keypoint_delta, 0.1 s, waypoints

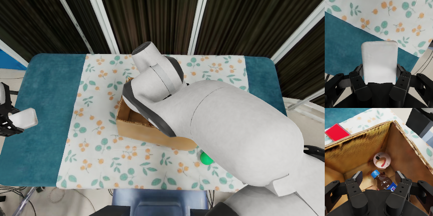R 72 691 237, 42 84 -34, -60 -2 -80, 69. L -522 597 179, 0 100 -1, 40 0 -92, 66. Camera 839, -1 93 36, 100 1 0

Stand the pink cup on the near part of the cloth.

R510517515508492466476493483 L500500500484500537516500463
